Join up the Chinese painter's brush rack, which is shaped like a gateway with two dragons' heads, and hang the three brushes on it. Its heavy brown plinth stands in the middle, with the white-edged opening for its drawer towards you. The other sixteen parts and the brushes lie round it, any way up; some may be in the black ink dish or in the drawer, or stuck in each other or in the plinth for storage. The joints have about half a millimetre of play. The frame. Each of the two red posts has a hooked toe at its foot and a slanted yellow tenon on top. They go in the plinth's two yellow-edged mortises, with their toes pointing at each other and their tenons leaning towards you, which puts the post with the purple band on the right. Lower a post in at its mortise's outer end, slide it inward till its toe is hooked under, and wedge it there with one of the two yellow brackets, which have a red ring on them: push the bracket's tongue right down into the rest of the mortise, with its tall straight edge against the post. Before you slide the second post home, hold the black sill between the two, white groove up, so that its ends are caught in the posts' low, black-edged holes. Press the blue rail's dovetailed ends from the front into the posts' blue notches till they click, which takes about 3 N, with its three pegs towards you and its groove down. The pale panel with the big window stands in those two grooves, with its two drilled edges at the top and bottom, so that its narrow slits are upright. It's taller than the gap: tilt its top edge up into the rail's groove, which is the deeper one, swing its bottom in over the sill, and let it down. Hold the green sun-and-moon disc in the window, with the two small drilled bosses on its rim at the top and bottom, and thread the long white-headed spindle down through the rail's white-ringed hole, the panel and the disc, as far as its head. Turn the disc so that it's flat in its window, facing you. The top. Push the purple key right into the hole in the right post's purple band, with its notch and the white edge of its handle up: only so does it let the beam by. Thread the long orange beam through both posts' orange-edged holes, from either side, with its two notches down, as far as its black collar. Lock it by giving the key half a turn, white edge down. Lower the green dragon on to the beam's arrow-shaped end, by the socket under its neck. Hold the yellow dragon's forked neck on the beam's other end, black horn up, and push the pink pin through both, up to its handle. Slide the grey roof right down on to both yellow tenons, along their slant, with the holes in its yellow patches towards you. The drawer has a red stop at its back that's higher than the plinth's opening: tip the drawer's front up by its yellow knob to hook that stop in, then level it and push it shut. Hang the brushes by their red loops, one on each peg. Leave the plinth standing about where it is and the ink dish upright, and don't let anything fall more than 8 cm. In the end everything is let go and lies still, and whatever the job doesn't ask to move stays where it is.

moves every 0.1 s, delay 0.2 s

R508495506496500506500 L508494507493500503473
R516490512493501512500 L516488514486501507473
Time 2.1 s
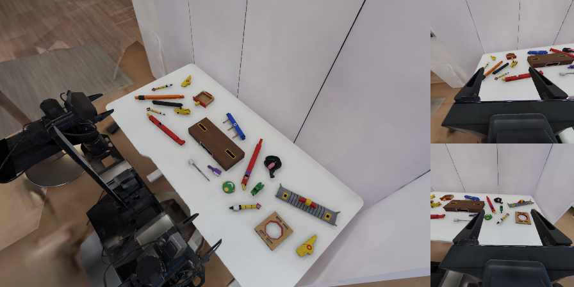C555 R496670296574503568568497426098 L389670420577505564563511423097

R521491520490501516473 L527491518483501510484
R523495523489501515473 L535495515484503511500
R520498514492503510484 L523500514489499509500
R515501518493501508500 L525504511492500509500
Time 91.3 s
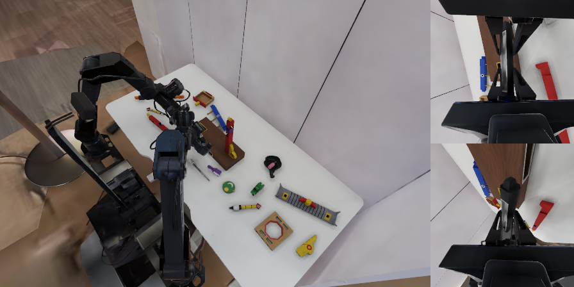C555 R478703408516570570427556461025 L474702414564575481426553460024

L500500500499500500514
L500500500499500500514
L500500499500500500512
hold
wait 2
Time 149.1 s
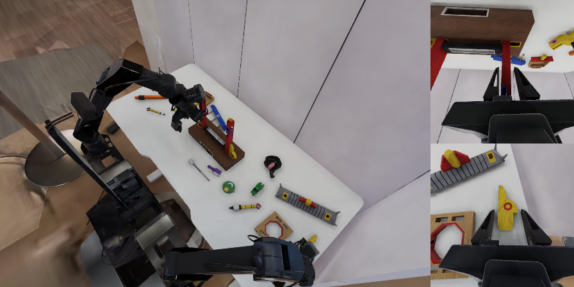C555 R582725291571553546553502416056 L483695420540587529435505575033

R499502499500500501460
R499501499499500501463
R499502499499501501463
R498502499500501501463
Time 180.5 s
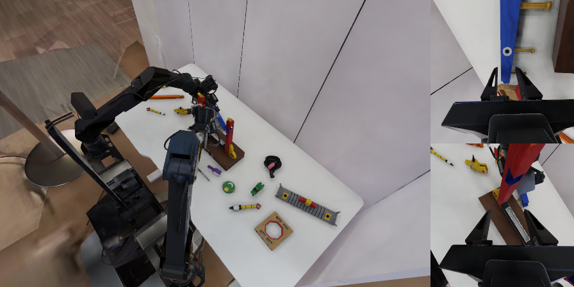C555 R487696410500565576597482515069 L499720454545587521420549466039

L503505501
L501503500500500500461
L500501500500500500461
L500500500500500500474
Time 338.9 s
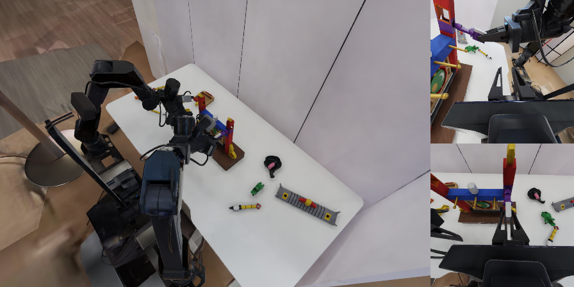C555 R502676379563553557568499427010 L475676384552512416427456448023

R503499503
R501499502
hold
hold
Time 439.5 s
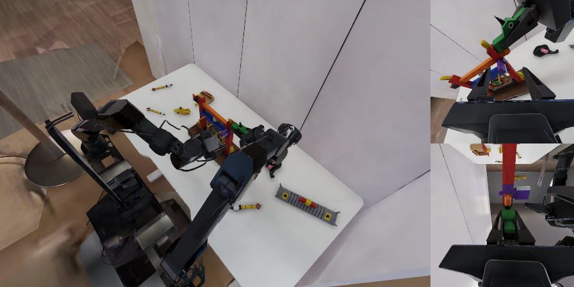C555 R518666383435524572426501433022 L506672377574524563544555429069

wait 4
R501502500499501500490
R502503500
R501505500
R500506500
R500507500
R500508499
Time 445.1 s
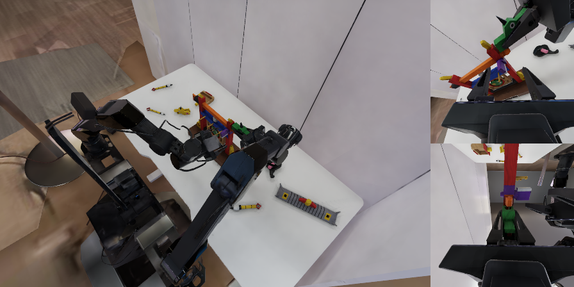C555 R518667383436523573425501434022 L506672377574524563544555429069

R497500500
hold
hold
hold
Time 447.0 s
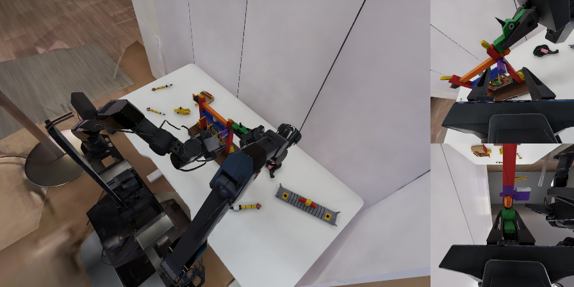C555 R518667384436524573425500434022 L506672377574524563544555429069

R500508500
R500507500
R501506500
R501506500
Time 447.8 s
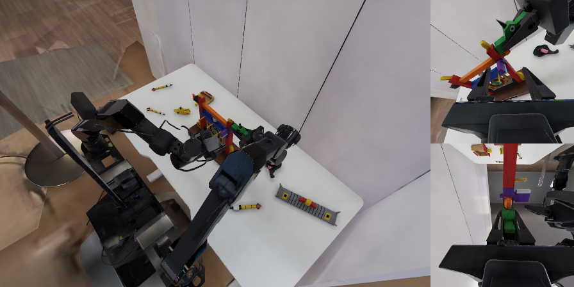C555 R518668383436524573425502434022 L506672377574524563544555429069

R501505500
R501505500
R501505500
R501505500
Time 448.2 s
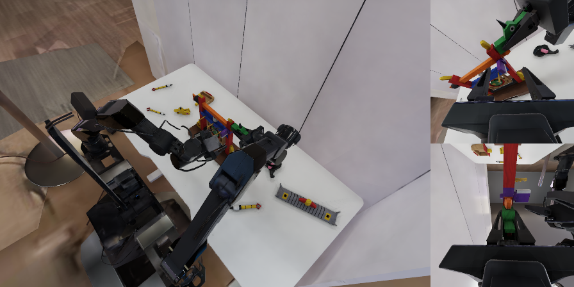C555 R518668384436523573425502434022 L506672377574524563544555429069

R501505500
R501505500
R501505500
R501504500
R500505500
R501505500
R500505500
R500505500
R500504500
R500505500
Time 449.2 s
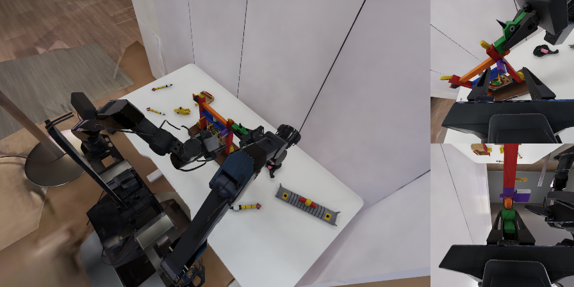C555 R518668384436523573425502434022 L506672377574524563544555429069

R500505500
R500497500500500500490
R500490500502499499490
R500491500
R500491500
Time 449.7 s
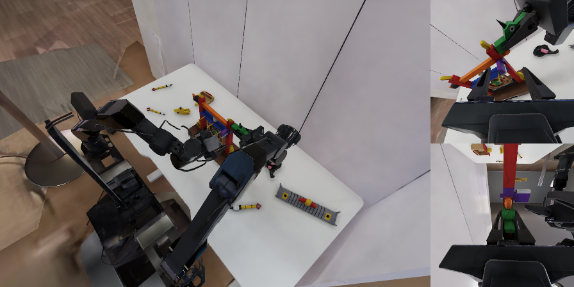C555 R518668384436523573425502434022 L506672377574524563544555429069

R500492500
R500492500
R500492500
R500492500
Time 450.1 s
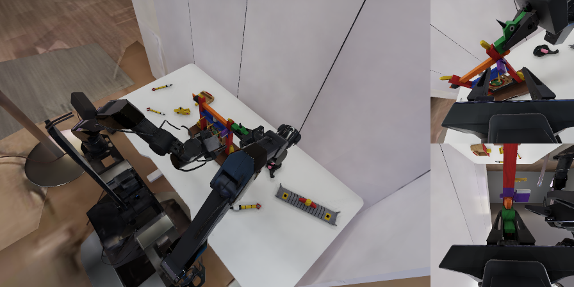C555 R518668384436523573425502433022 L506672377574524563544555429069

R499492500
R499493500
R499496500
R500497500
R499497500
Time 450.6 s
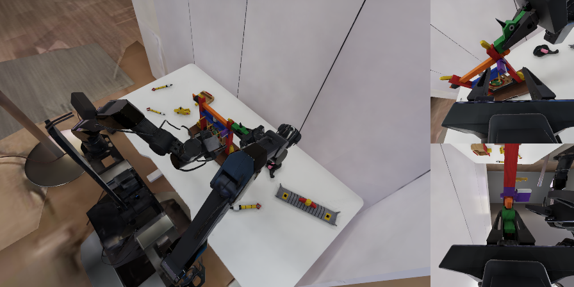C555 R518667384436523573425503433022 L506672377574524563544555429069

hold
hold
hold
hold
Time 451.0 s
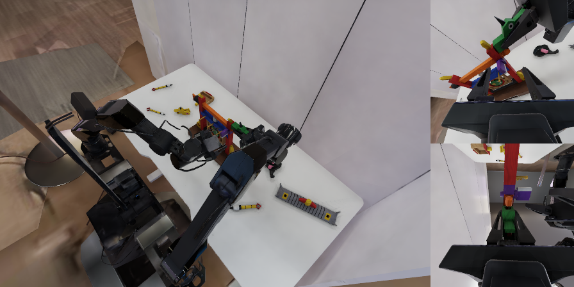C555 R518666384436523573425503433022 L506672377574524563544555429069

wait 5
R501502499
R501503499498500501490
R502503499
R503502500498501500490
R503503500
R502502499
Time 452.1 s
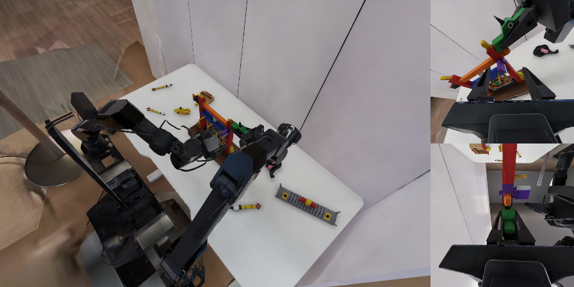C555 R517666384435523572426501433022 L506672377574524563544555429069

R502501499
R502501500
hold
hold
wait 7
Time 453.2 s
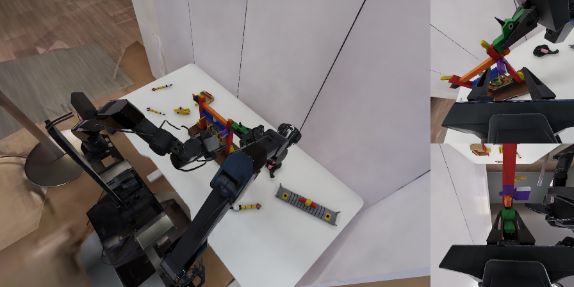C555 R518667384435524573425501433022 L506672377574524563544555429069

R501500499500500501490
hold
R501503500500501501490
R500505500
R499507499
R499508499
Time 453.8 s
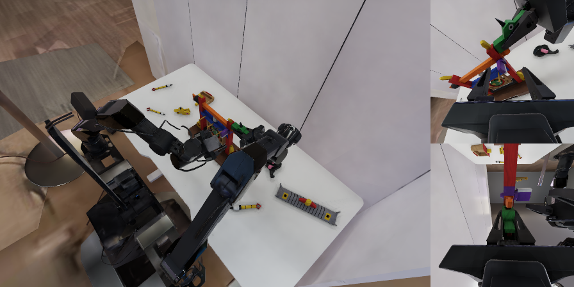C555 R518667384436523573425501434022 L506672377574524563544555429069

R500506499
R500506499
R500506499
R500506499
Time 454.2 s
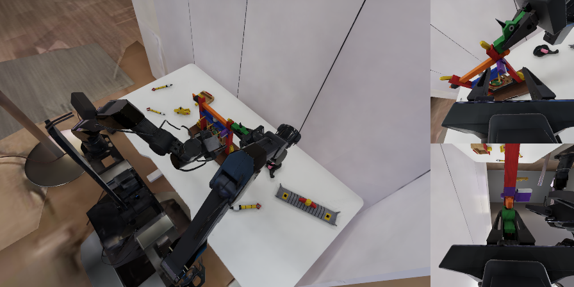C555 R518667384436522573425503434022 L506672377574524563544555429069

R500506499
R500506499
R500506499
R500506499
R500505499
R500505500
R500505500
R500505500
R501505500
R501505500
R501505500
R500505500
R500505500
R501505500
R501499500500500501490
R500492500501500501490
R500493501
R500493501
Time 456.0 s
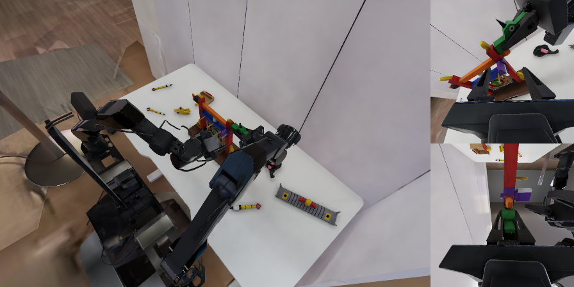C555 R518667384435522573425501434022 L506672377574524563544555429069

R500493500
R500494500
R500494500
R500493501
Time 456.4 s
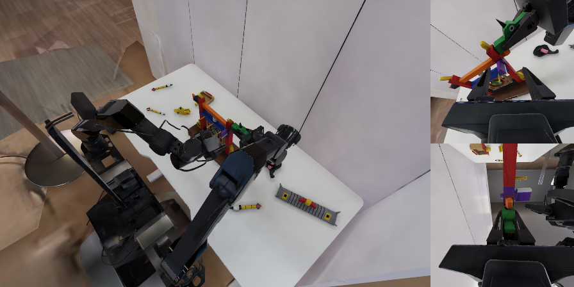C555 R517667384435522573425500434022 L506672377574524563544555429069

R500494501
R499495500
R500495500
R500497500
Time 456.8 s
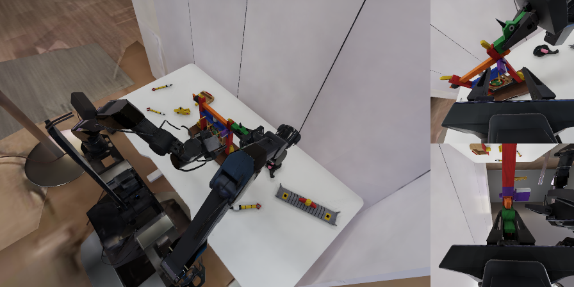C555 R518667384435522573425500434022 L506672377574524563544555429069

R500498500
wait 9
R500501500499500499490
R501501499
hold
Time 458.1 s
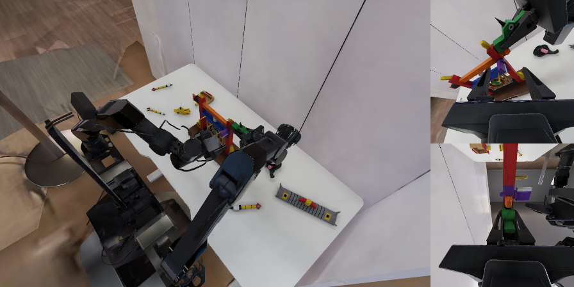C555 R517666384435522573425501434022 L506672377574524563544555429069

R501502499498501499490
R501502499
hold
hold
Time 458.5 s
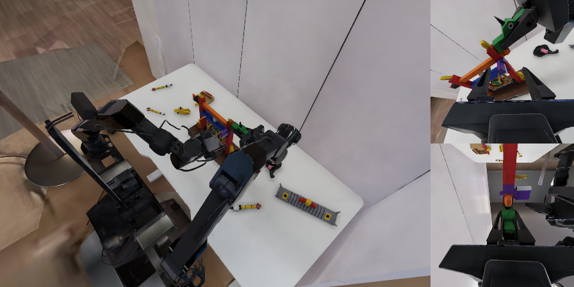C555 R518667384436523573425501434022 L506672377574524563544555429069

hold
hold
hold
hold
hold
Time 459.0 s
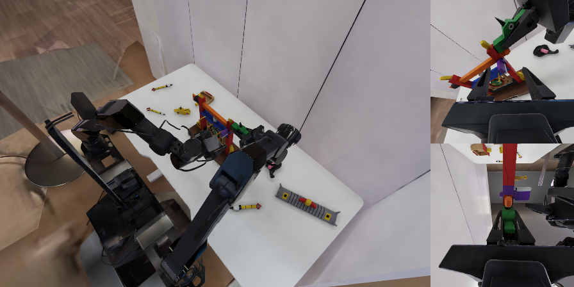C555 R518667384436524573425500434022 L506672377574524563544555429069

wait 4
R500501500
R500502499
R500504500
R500506500
R500507500
R499507500
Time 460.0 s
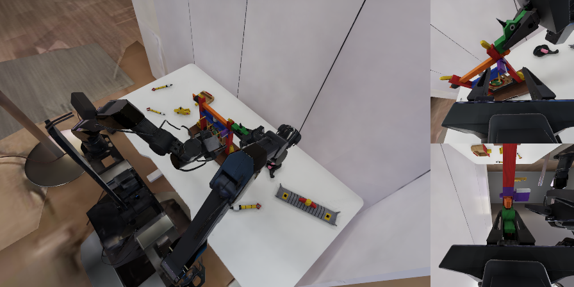C555 R518668383436524573425501434022 L506672377574524563544555429069

R499505500
R499502500
hold
hold
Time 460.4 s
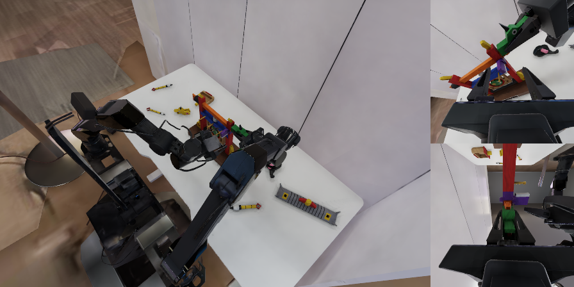C555 R518670383436524573425501434022 L506672377574524563544555429069

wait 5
R501502500
R501503500
R501503500499500500490
R501504500
R501506500
R501506500
R500507500
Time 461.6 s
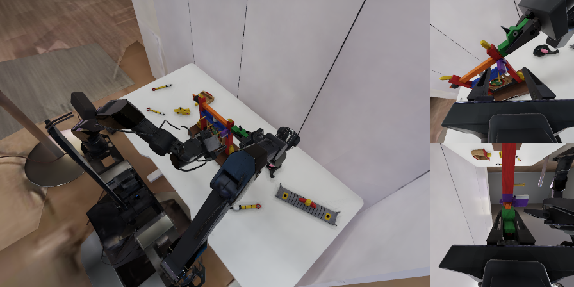C555 R518671383436524573425500434022 L506672377574524563544555429069

R500505499
R500503499
R501503500
R501503500
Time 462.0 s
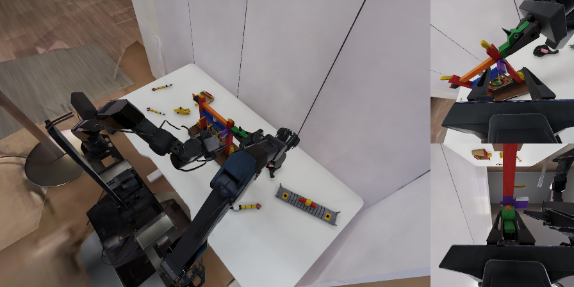C555 R518672383436524573425501434022 L506672377574524563544555429069

R501503500
R501503500
R501503500
R501503500
R501503500
R501503500
R500503500
R500502500
R500502499
R500502500
R500502500
R500502500
R500502500
hold
R500502500499500500515
R500502500499500500515
R500501500499500500513
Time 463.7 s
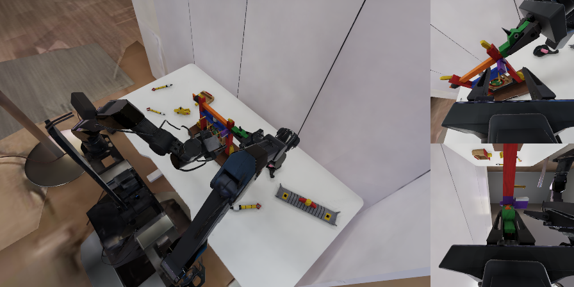C555 R518672383436524573425501434023 L506672377574524563544555429069

R499490500503499500500
R499489500503499499500
R500491500
R500495500
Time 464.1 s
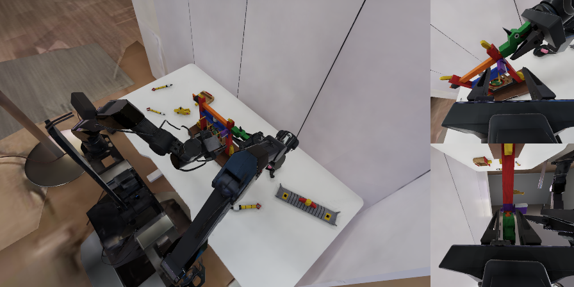C555 R518675383436526572425498434035 L506672377574524563544555429069

R500497500
hold
hold
hold
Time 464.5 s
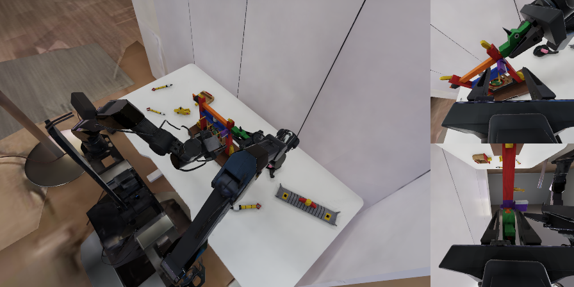C555 R518674383436525573425499434035 L506672377574524563544555429069

hold
hold
R509497490 L490499504498501502471
R518493480 L480498508496502504471
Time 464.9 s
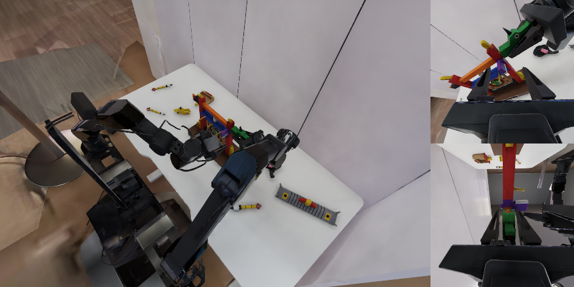C555 R518673383436525572425499434035 L506672377574524563544555429069

R518495485 L471498515495502505482
R509501495 L468499519494502506500
R501502500 L466505521494502507500
R498502502 L467507523494502507500
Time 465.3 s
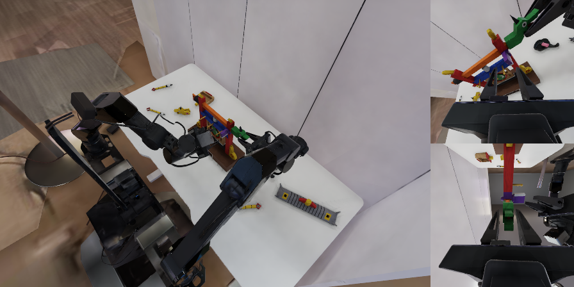C555 R524671377437525573424500435035 L497672381574533559538552424041

R498501502 L468508524494502507500
R498501501 L469509525494501507500
R498501501 L470509526494501508500
L471511526493502508500
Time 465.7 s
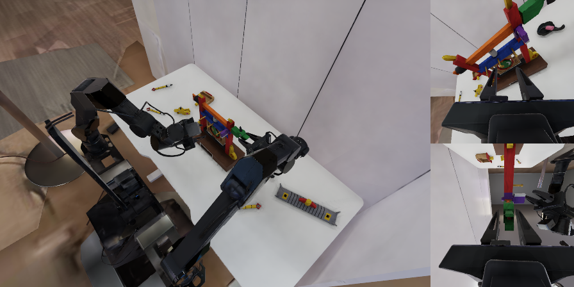C555 R524671378437525573424500435035 L485676389572544554531549418041

L472510527493502508500
L472511528493501508500
L473511529493501508500
L474512529494502508500
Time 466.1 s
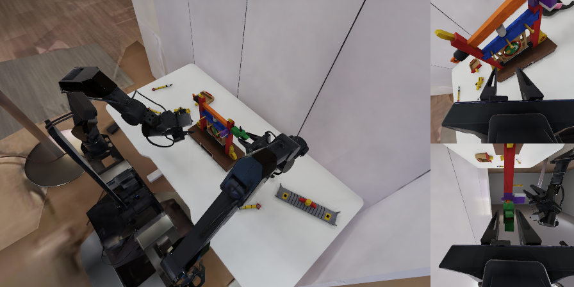C555 R523671378437525573425500434035 L475681398568557546523543413041

L475513530493502508500
L476513531492502508500
L476513532493501508500
L478514532493501509500
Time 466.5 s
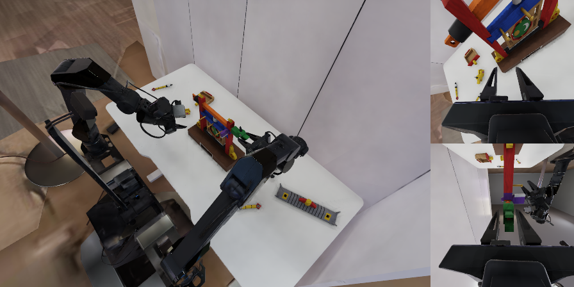C555 R523671378437525573425500434035 L466686409563569536514536408041

L479515532492502509500
L481515533493501508500
L482515534493500509500
L484517533492501509500
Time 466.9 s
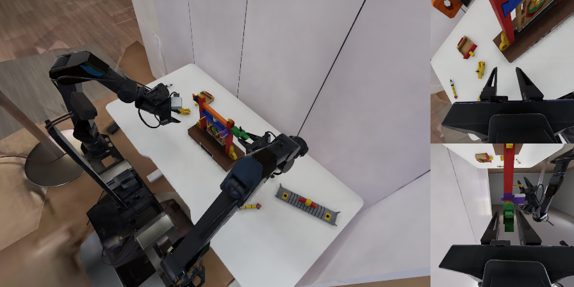C555 R523671378437525573425500434035 L459692420555579527507528404041

L487517534492501509500
L489518536492501509500
L492518536492501509500
L492519536492501509500
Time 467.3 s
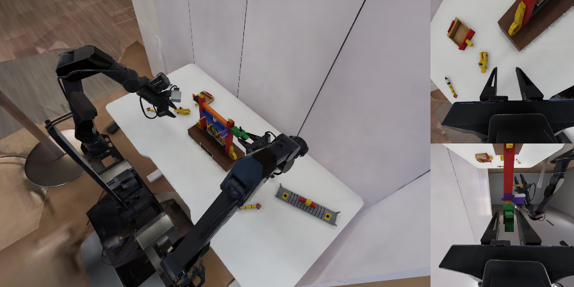C555 R523671378437525573425500434035 L453698432545588515500517402041

L495519534492502509500
L498518531492501508500
L500516527493500506500
L500513522495501505500
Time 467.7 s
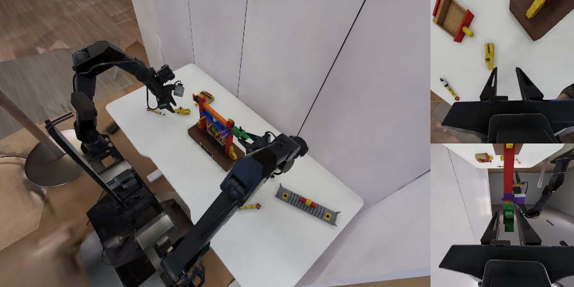C555 R523671378437525573425500434035 L451705444535594504495506400041

L500508514497501503500
L502508510498500502500
L503508507498501502500
L503508507498501502500
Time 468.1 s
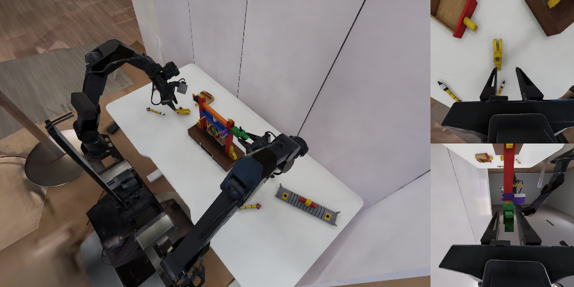C555 R523671378437525573425500434035 L451709450530595500494501400041

L502507507498501502500
L502506506
L502506506498500501500
L501506505
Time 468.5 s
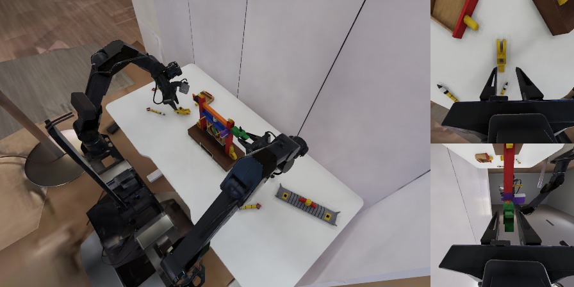C555 R523671378437525573425500434035 L451711453527596498493499400041

L501505505498501501500
L501503503
L501501502
hold
